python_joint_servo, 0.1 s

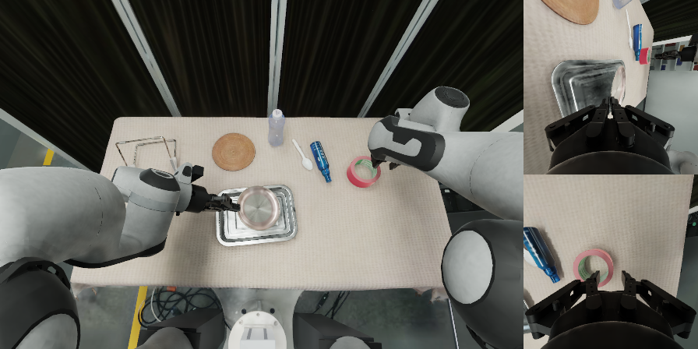R joints -9 22 -3 -120 2 142 -57, 568 -379 91, -1 0 -100, -4 -100 0, 44. L joints 3 9 -5 -149 -75 129 16, 402 95 92, 3 -77 -64, 3 -64 77, 4. Camera 187 3 858, 39 2 -92, 5 -100 0
right.servo_j([-0.163, 0.387, -0.057, -2.098, 0.032, 2.477, -0.990])
right.gripper.move(0.044)
left.servo_j([0.058, 0.156, -0.088, -2.593, -1.315, 2.245, 0.278])
left.gripper.move(0.004)

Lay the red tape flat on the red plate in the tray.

right.servo_j([-0.161, 0.393, -0.059, -2.092, 0.030, 2.479, -0.986])
left.servo_j([0.057, 0.154, -0.088, -2.594, -1.317, 2.247, 0.276])
left.gripper.move(0.000)
